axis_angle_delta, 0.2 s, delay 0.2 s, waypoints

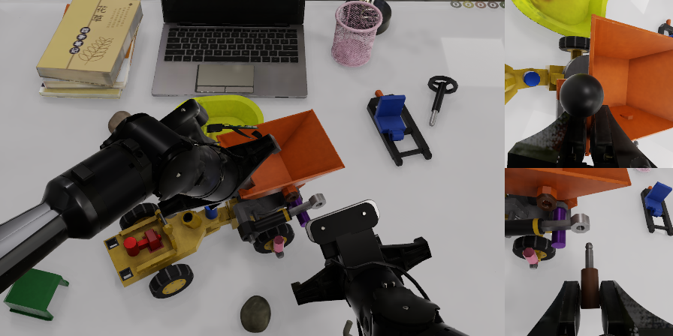R 288 -161 127, 73 5 -68, 26 -94 21, 15. L 364 -24 161, 40 -34 -85, 29 -83 47, 3. Camera 6 -37 726, 56 -1 -83, -1 -100 0

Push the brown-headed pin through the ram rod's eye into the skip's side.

right position: 0.3 0.5 -0.5; rotation: -0.58 -0.09 0.81 3.3; gripper: 0.0
left position: 0.0 0.0 0.0; rotation: -0.24 0.51 0.83 0.3; gripper: 0.0
